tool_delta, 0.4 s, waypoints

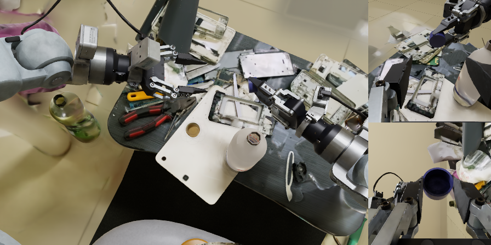R 143 736 320, -72 14 68, 14 99 -5, 31. L 35 702 321, 95 30 2, 4 -7 -100, 60. Camera 1235, 0 95 31, 100 0 0

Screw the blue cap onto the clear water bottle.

R502495504501500502481 L503496535501515503499
